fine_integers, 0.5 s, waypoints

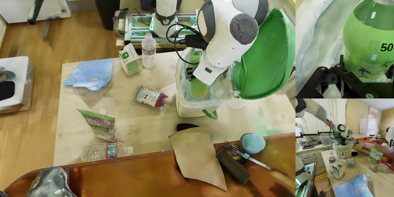R 502 100 136, -24 -6 -97, -14 99 -2, 64. Camera 923 -102 779, -46 0 -89, 1 100 -1
50158,9978,13580,1926,-28838,590,6438

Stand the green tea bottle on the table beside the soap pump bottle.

52743,10578,31822,1923,-28562,519,2433
